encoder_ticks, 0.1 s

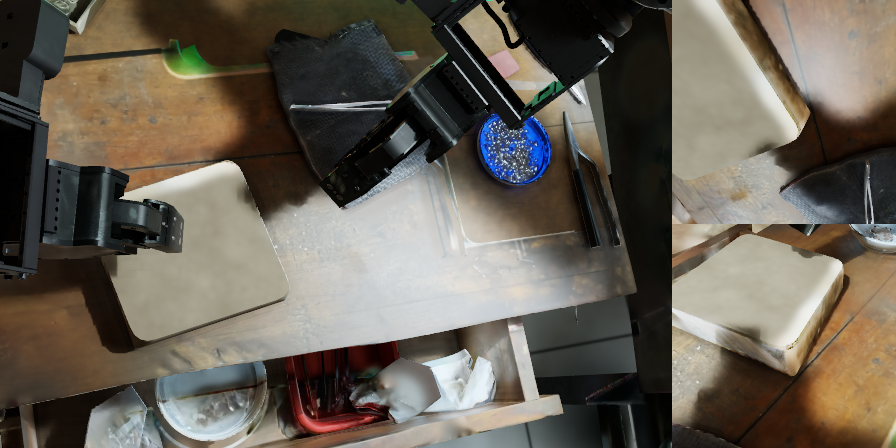R joints -54 -37 74 -86 -102 70 2, 329 -43 92, -31 59 -75, 48 -58 -66, 37. L joints -54 62 -85 -105 126 48 16, 302 128 91, -9 -62 -78, -18 -76 62, 37. Camera 178 178 730, 17 -30 -94, -18 -95 27
1435,1626,2894,1069,887,2847,2075,37,1437,2757,1076,855,3481,2598,2226,37

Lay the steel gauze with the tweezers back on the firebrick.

1494,1477,2852,925,957,2716,2071,33,1503,2727,1080,696,3503,2306,2455,33
